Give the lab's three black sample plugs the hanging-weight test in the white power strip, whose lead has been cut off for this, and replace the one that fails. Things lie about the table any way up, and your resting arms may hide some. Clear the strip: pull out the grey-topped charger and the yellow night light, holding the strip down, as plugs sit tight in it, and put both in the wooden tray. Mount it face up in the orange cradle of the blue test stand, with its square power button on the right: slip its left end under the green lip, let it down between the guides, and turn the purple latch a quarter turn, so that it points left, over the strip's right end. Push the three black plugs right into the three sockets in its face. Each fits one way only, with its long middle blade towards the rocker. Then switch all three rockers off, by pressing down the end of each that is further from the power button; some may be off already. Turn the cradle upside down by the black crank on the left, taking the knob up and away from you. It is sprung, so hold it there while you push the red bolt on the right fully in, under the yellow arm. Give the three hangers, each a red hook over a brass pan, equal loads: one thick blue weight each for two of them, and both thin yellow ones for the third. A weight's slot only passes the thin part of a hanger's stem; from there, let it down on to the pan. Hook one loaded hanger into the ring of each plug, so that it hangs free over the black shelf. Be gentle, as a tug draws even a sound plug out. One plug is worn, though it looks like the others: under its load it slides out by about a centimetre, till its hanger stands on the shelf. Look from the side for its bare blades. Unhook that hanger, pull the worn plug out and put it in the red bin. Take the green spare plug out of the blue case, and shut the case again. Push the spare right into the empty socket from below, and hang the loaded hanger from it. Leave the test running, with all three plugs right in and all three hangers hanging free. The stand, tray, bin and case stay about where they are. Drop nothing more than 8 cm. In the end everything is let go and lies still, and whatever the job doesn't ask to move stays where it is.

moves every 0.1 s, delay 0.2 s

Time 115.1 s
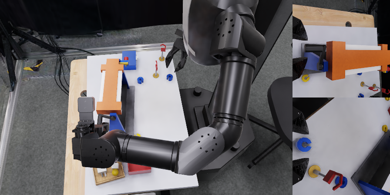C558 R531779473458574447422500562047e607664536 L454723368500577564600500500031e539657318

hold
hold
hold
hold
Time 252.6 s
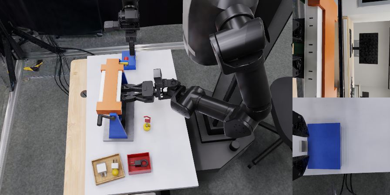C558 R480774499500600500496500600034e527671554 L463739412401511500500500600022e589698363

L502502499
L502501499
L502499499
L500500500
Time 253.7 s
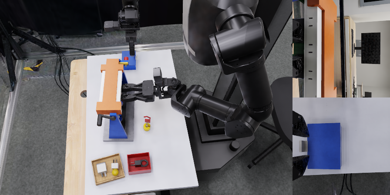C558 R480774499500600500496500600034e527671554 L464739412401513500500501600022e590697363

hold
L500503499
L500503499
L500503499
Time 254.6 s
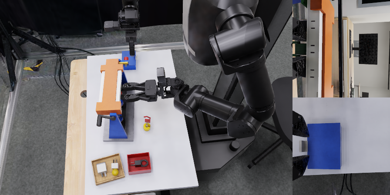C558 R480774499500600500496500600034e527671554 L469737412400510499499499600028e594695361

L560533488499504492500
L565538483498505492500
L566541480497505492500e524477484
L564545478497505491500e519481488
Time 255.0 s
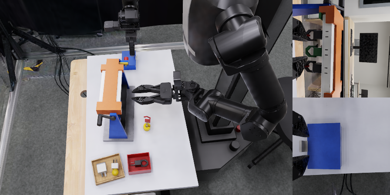C558 R480774499500600500496500600034e527671554 L485740409401511502502498600028e601690357

L562549475497506491500
L543554474497506492500
L528559475497506492500
L509548481498504494500
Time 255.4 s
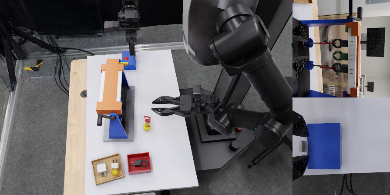C558 R480774499500600500496500600034e527671554 L506752401402517510510498600028e606685352

L500540487498502494500
L500525494498501496500
L505516496498500496500
L508512497498500496500
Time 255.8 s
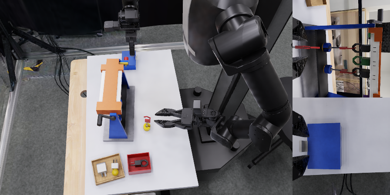C558 R480774499500600500496500600034e527671554 L507765396403521514514499599028e601688353

L508511497499500496500
L509512496499500497500
L509512497498500497500
L509513497498500496500
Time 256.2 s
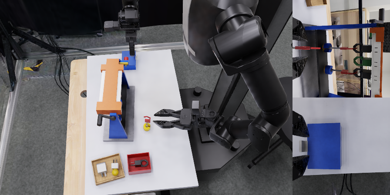C558 R480774499500600500496500600034e527671554 L507766396403521514514499599028e601689353

L508512497499500496500
L508511497499500496500
L509511496498500496500
L509511496498500497500
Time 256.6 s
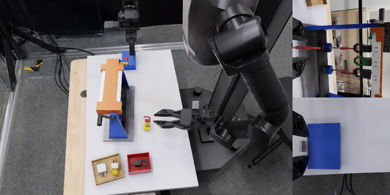C558 R480774499500600500496500600034e527671554 L507766396403521515515499599028e601689354

L509512496498500497500
L508513496498500496500
L507512496499500496500
L507511496499500497500
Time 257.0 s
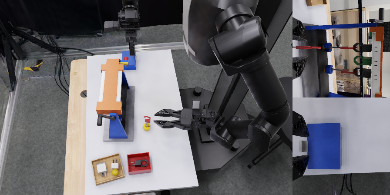C558 R480774499500600500496500600034e527671554 L507766396403521515515499599028e601689354

L508511496498500497500
L508512496498500496500
L508512496499499496500
L509511496499500496500
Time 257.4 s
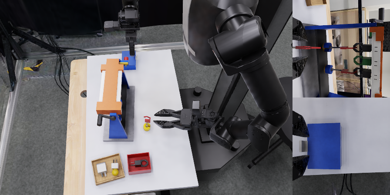C558 R480774499500600500496500600034e527671554 L507766396403521515515499599028e600689353

L509512496498500496500
L509512497498500497500
L508511496499500497500
L508512496499500496500
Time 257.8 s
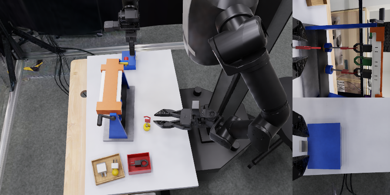C558 R480774499500600500496500600034e527671554 L507766396403521515515499599028e601689353

L508511496498500496500
L508511497498500497500
L509512496498500497500
L508513496498499496500
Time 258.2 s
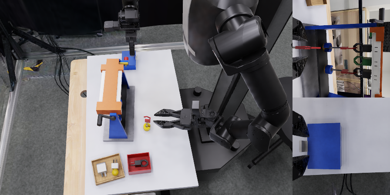C558 R480774499500600500496500600034e527671554 L507766396403520515515499599028e601689353

L507512496499499496500
L508510497499500497500
L508511496499500497500
L508512496498500496500
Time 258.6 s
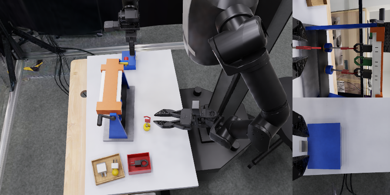C558 R480774499500600500496500600034e527671554 L507766396403520515515499599028e601689354

L508512496498500496500
L508511496499500497500
L509511496499500497500
L508512496498500496500
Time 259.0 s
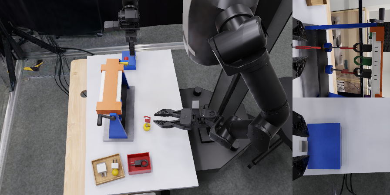C558 R480774499500600500496500600034e527671554 L507766396403521515515499599028e601689353

L508512497498500496500
L508511496498500496500
L509512496498500496500
L508512496499500497500
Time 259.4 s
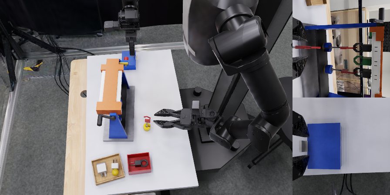C558 R480774499500600500496500600034e527671554 L507766396403521515515499599028e601689353

L508512495499499497500
L508512496498499496500
L508511496498500496500
L509511497499500497500
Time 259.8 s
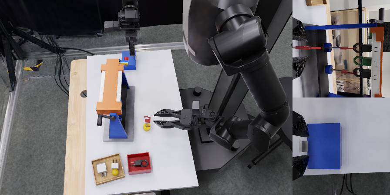C558 R480774499500600500496500600034e527671554 L507766396403521514514499599028e600689354

L509512495499500497500
L508513496498500496500
L507512496498500496500
L508511496498500496500
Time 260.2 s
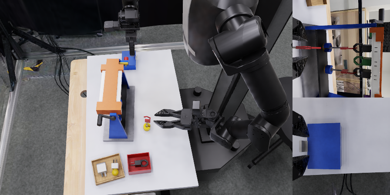C558 R480774499500600500496500600034e527671554 L507766396403520515515499599028e601689354

L508511496498500497500
L508511496499500497500
L508512495499500496500
L508512496498500496500
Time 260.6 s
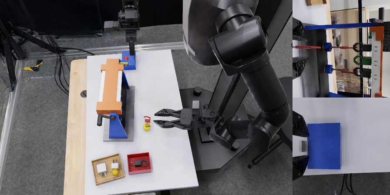C558 R480774499500600500496500600034e527671554 L507766396403520515515499599028e601689353

L508511497498500496500
L509511496499500497500
L509511495499499497500
L504521495497499495500
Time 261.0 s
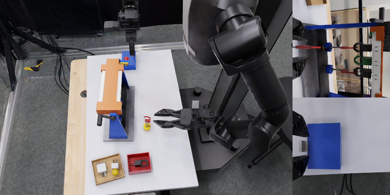C558 R480774499500600500496500600034e527671554 L507766396403521515515499599028e600689353

L498529496497499493500
L493528497498500494500
L493525498498500495500
L492522499498500496500
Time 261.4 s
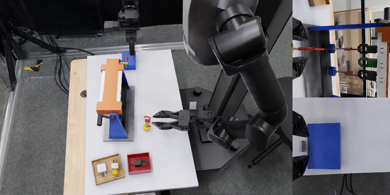C558 R480774499500600500496500600034e527671554 L505770396404523514514499599028e599690355

L492521499498500496500
L498517498498500497500
L505514497499500497473
L509513497499500496473
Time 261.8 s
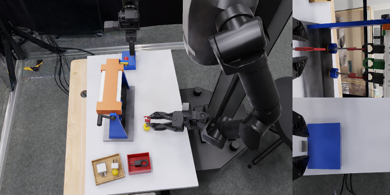C558 R480774499500600500496500600034e527671554 L498773396404524514514500599028e595693357

L508512496499499496481
L508512496499499496494
L509512496499500496494
L509512497498500496494
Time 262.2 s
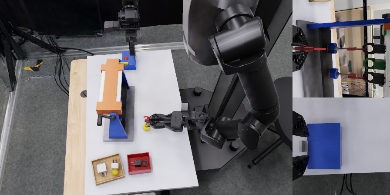C558 R480774499500600500496500600034e527671554 L498774396404524514514500599007e594694358

L509504497498500497494
L509497497499500497494
L508492496499500497494
L508491495499500497494
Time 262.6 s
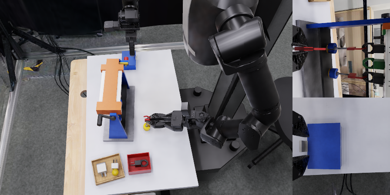C558 R480774499500600500496500600034e527671554 L498772397404524514514500599007e596692356

L508498496499500497494
L508506496499500497494
L508510496498500496494
L507511495498500496494
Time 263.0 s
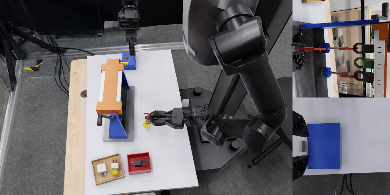C558 R480774499500600500496500600034e527671554 L498767397404524514514500599007e598689352

L507510495499500497494
L507511495499499497494
L507511496498499497494
L507511496498500497494
